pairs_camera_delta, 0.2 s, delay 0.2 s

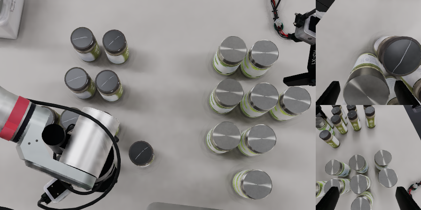R 269 -90 751, -64 8 77, 26 -92 31, 87. L -137 137 846, -11 27 96, -63 -76 15, 84. Camera 967, 0 -19 -98

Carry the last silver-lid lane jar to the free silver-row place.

R: position x=+0 y=+0 z=+0 grip=+1 | L: position x=-1 y=+3 z=+14 rotation rx=+0.2 ry=-0.3 rz=+0.1 grip=-32
